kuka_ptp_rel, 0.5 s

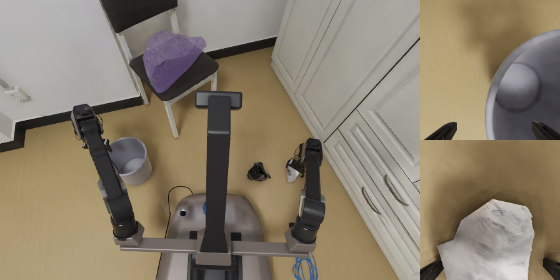R joints -18 177 -126 11 8 19, 352 -497 12, 0 -1 -100, -59 -81 0, 96. L joints 38 137 -97 28 -20 34, 339 585 272, 0 -6 -100, -1 -100 6, 75. Camera -182 17 1347, 49 1 -87, 2 -100 0

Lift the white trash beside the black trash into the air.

R: PTP_REL {A1 -0.26, A2 -0.47, A3 0.36, A4 -0.66, A5 0.65, A6 -0.17}
R: GRIP(32.7)
L: GRIP(75.4)
